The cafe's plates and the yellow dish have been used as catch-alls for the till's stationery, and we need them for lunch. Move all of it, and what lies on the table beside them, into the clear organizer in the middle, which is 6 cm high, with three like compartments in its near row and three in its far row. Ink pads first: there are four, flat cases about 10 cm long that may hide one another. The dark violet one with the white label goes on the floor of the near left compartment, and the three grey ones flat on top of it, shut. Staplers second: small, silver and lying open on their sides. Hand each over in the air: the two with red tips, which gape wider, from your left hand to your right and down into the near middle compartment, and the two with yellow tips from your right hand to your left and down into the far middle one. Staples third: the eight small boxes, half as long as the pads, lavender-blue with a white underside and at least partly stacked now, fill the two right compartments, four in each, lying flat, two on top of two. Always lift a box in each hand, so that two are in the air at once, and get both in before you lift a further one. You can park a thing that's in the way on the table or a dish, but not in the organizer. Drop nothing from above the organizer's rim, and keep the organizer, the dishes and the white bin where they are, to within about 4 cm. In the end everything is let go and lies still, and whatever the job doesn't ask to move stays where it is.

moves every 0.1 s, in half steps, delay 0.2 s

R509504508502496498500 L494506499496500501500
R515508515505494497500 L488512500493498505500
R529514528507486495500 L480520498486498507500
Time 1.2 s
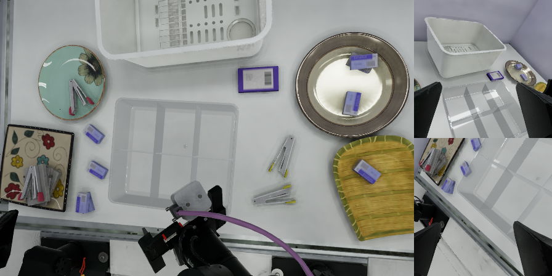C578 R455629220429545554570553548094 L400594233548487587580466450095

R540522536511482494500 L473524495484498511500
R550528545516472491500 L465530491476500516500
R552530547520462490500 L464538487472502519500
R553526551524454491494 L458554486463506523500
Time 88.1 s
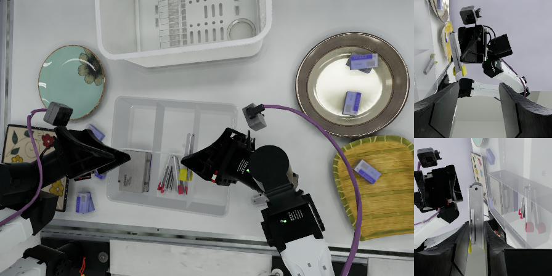C578 R461643245414531541527595483017 L434631246591500542499400502051

R464418495531490537490 L521502539500474500500
R479432494526492525490 L512500533500480500500
R487450493521494518490 L505500527500486500500
R489462492516494511490 L502498523500490500500
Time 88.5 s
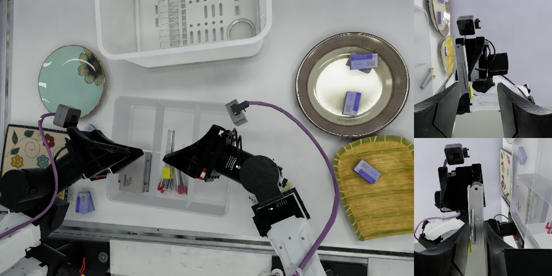C578 R454637246409511541508599490017 L440631248586501552500400502047

R492470490515494509490 L502500519
R492476488511494506490 L503498515
R492478488511494504490 L504498513
R492484490509494504490 L504498511
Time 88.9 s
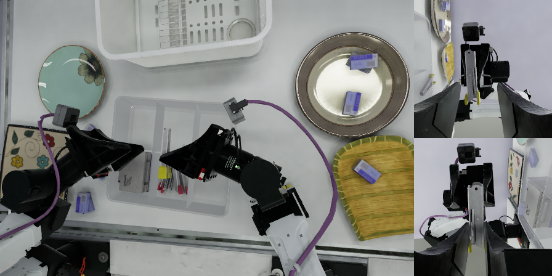C578 R454634247409505541503600494017 L439631250583501556500400502047

R493488493508496502490 L504498509
R497492495506498501490 L503498505
R498496500 L502496500
hold
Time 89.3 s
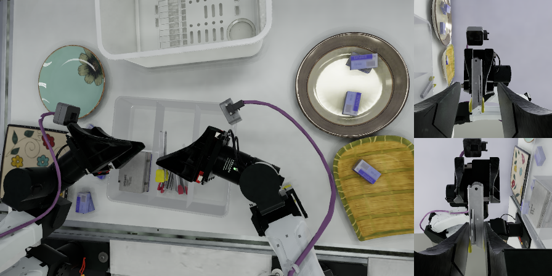C578 R453632245408503539502600498017 L440632252583501556500400502047

hold
hold
L515500499
L527504497
L547506497
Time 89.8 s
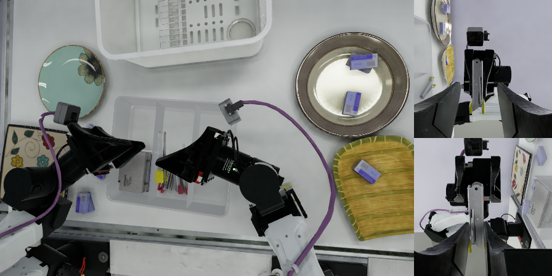C578 R453632245408502539502600498017 L440631252583501556500400502047

L559508500
L554502505
L541496508
L518492512502494498500
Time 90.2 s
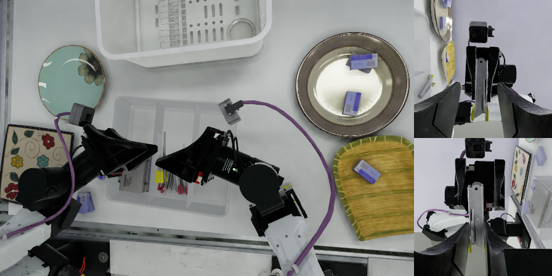C578 R453632245408502539502600498017 L450634249584503553501400504047

L504492511502494498500
L498494510
L497498505
L497498504
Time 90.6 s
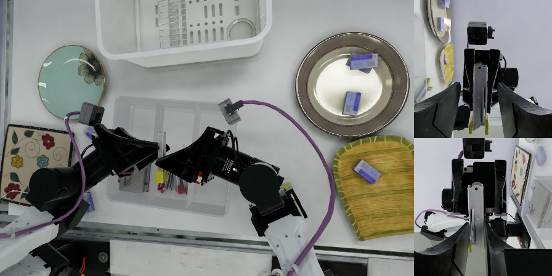C578 R453632245408502539502600499017 L452633251583502555501400503047

hold
L498498502500498498460
L498498502500498498460
L498498502500500498473
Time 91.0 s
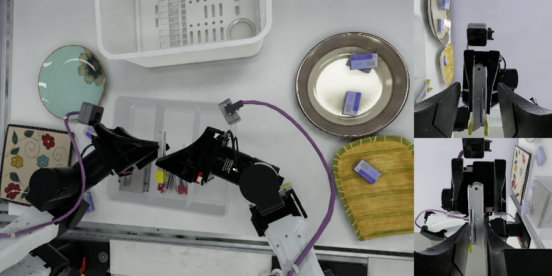C578 R453632245408502539502600498017 L452633251583502556501400503035

R500496500 L498502502500500500491
R500496500 L500502500500500500491
R500496500 L500502498500500500491
R500496500
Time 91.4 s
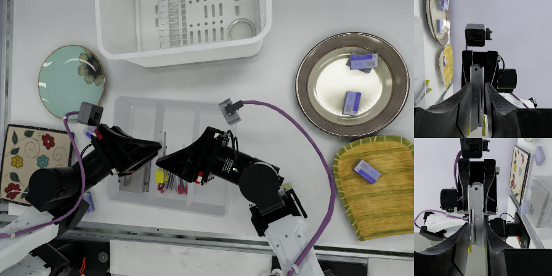C578 R453632245408503539502600498017 L452632251583501556500400502017

R500496500
R500496500
R500496500
R500496500
R500496500
R500496500
R500496500
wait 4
R500498500500500500522
R500498500500500500522
R500498500500500500520
R500504500
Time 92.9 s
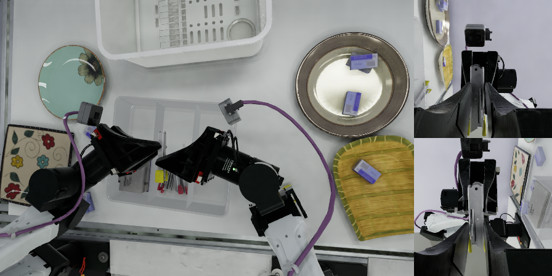C578 R453631245408502539502600499027 L452632251583501556500400502017

R502510500
R500510500
R500510500
R518510500
R537510499
R569516491508490491500 L502504502500502508490
R593522482516480483500 L501508504501502515490
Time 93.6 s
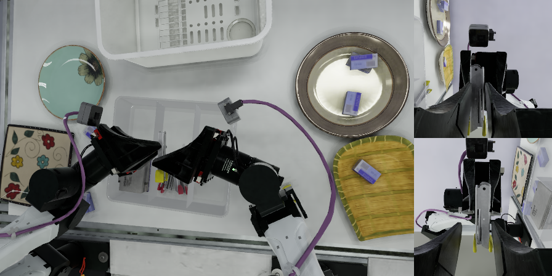C578 R453630245408502538502600500038 L452632251583501556500400502017

R591536463533462470500 L500516510502502531490
R575550443545444458500 L501514515503504545490
R556558432551434451506 L502508523508506561490
R553560431553430451506 L498510528510506571490
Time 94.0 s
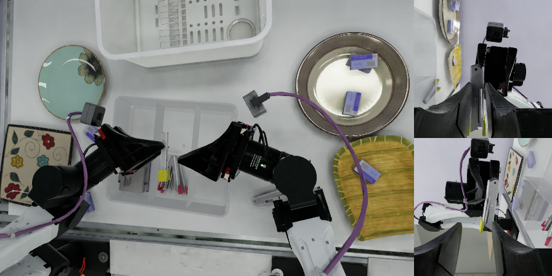C578 R467632246406507533511599512038 L452638251582512556512401504017

R555564427548432453507 L493532527506506581490
R562574425544434452500 L488556520502504590490
R573580419549428447500 L481568515500504594490
R583584411556420442500 L482568509499504596490
